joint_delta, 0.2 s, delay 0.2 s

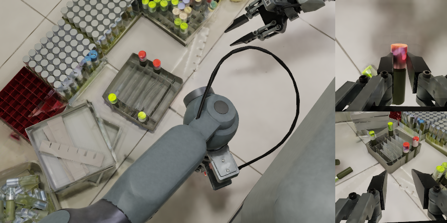R joints -63 18 -34 90 39 31 -15, 283 -236 170, 46 72 -52, 85 -53 0, 34. L joints 22 -71 78 -92 57 -27 68, 151 18 46, -13 8 -99, 49 87 0, 15. Camera 131 192 1108, 16 -21 -96, -79 -62 0

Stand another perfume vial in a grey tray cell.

R500500500500500500500501 L418525598472576392410485
